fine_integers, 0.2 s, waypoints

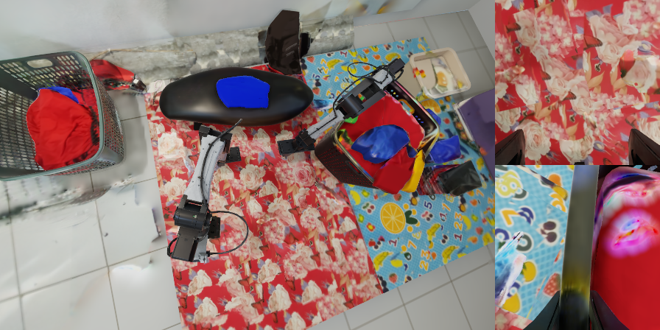R 213 -645 338, 13 -57 -81, -82 -52 23, 18. L -323 313 450, -34 -9 -93, 13 98 -14, 69. Camera -214 241 1160, 15 -16 -98, -17 -98 13
21323,-64453,33780,23350,-11767,5386,1815,-32268,31269,45012,-2167,-27856,1718,6910

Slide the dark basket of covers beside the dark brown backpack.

24270,-63483,36055,23390,-11321,7693,0,-32306,31199,45047,-2143,-27856,1748,6912
